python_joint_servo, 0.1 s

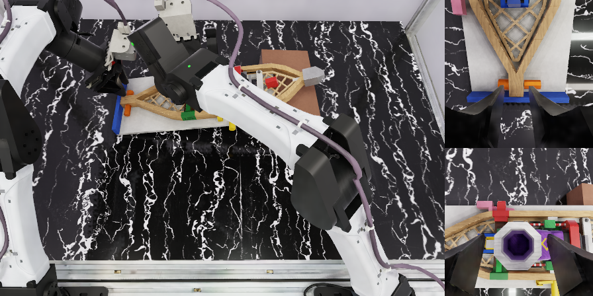R joints 46 133 122 -32 42 21, 474 44 165, 86 -8 -50, 1 -98 18, 77. L joints -1 136 125 -77 43 89, 470 212 95, 2 -68 -74, -100 0 -3, 29. Camera -10 -11 724, 45 -1 -89, 0 -100 1
right.servo_j([0.810, 2.320, 2.132, -0.559, 0.740, 0.359])
right.gripper.move(0.077)
left.servo_j([-0.021, 2.378, 2.184, -1.345, 0.748, 1.556])
left.gripper.move(0.029)

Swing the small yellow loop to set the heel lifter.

right.servo_j([0.813, 2.320, 2.141, -0.565, 0.746, 0.364])
right.gripper.move(0.076)
left.gripper.move(0.030)
